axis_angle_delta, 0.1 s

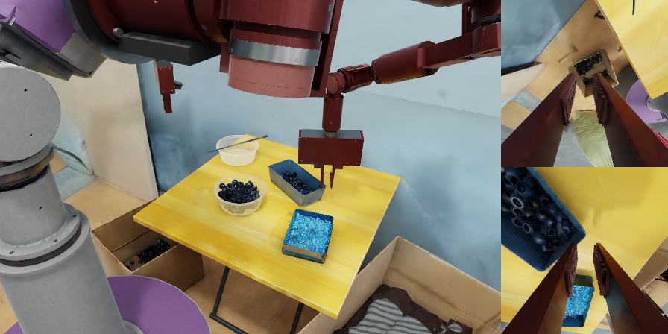R 492 -272 81, 8 -2 -100, 42 -91 5, 17. L 451 287 190, 0 1 -100, -62 -78 0, 18. Camera -318 -553 654, 70 47 -53, 55 -83 0

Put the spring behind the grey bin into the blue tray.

right position: 7.4 1.0 0.4; rotation: 0.16 -0.23 -0.96 7.7; gripper: 1.7
left position: 0.0 0.0 0.0; gripper: 1.9
